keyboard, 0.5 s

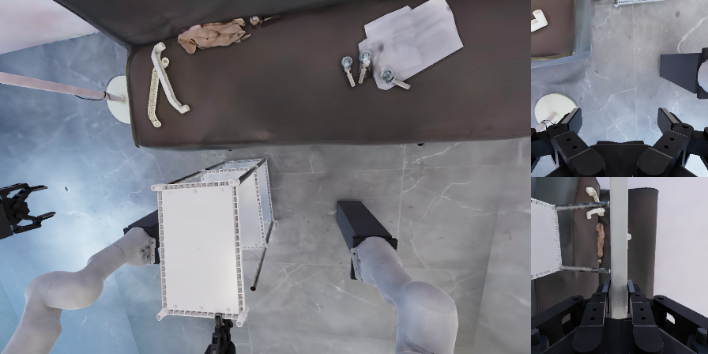R -228 460 -589, -16 24 96, -2 -97 24, 17. L -823 466 -225, 0 100 1, 2 1 -100, 85. Camera 882, -16 96 -23, 99 17 0

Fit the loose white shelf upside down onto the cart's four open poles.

R> d2 f49 s11 i6 x16
